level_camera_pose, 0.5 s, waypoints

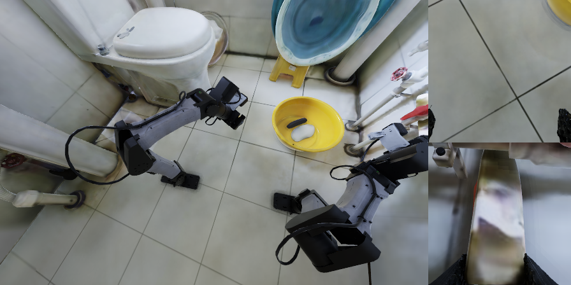R 609 443 175, 93 3 38, 1 -100 5, 39. L 37 532 385, 43 83 36, 64 0 -77, 93. Camera 734, -9 90 43, 99 10 0
R652611294593503538501400505039 L509633346543583536564500423093

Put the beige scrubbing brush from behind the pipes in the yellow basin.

R629611260588505547509401493020 L509633346543583536564500423094
